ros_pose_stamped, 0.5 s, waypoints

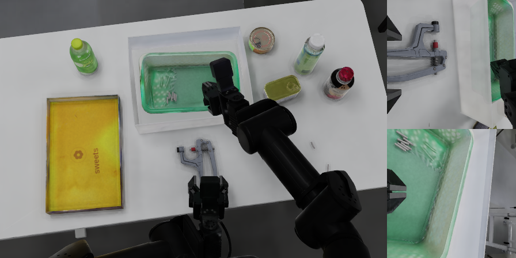R 631 -52 60, 63 32 -71, 35 -93 -11, 3. L 371 -31 42, 77 -6 -64, -7 -100 0, 63. Camera 144 24 1368, 27 -2 -96, -7 -100 0
right_pose: {position: {x: 0.6308, y: -0.0516, z: 0.0603}, orientation: {x: -0.913, y: -0.143, z: -0.364, w: 0.118}}
right_gripper: {position: 0.0030}
left_pose: {position: {x: 0.3706, y: -0.0312, z: 0.0419}, orientation: {x: 0.905, y: -0.033, z: 0.424, w: 0.017}}
left_gripper: {position: 0.0629}

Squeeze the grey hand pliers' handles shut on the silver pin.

right_pose: {position: {x: 0.6317, y: -0.0536, z: 0.0608}, orientation: {x: -0.913, y: -0.143, z: -0.365, w: 0.115}}
right_gripper: {position: 0.0000}
left_pose: {position: {x: 0.3708, y: -0.0312, z: 0.0420}, orientation: {x: 0.905, y: -0.033, z: 0.424, w: 0.017}}
left_gripper: {position: 0.0590}
